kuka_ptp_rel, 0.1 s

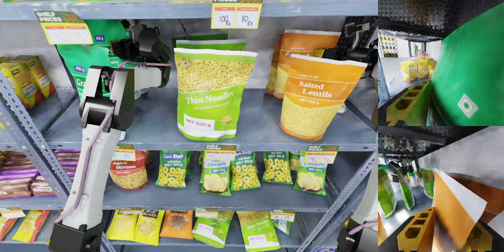R joints -27 135 124 10 -85 -1, 562 -381 212, 52 85 0, 85 -52 0, 25. L joints -14 136 116 67 -79 39, 557 310 248, 36 92 14, 92 -38 13, 41. Camera -137 47 427, 79 3 -62, 2 -100 -1

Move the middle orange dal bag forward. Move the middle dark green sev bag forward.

R: PTP_REL {A1 0.17, A2 -3.44, A3 -6.69, A4 2.55, A5 0.68, A6 -0.02}
R: GRIP(19.5)
L: PTP_REL {A1 -0.10, A2 -3.39, A3 -6.62, A4 2.51, A5 -0.03, A6 -0.29}
L: GRIP(35.7)
